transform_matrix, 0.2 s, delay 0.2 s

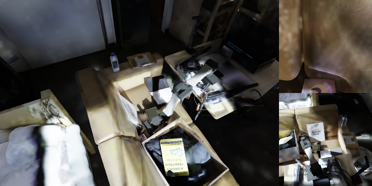R 613 87 -307, 88 5 -46, 9 -99 6, 74. Camera 853 442 877, -29 -51 -81, -87 49 0
matrix: 0.458 0.089 0.884 0.613 0.093 -0.994 0.052 0.087 0.884 0.058 -0.464 -0.307; gripper: 0.074

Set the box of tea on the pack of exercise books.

matrix: 0.447 0.088 0.890 0.619 0.085 -0.995 0.056 0.089 0.891 0.050 -0.452 -0.316
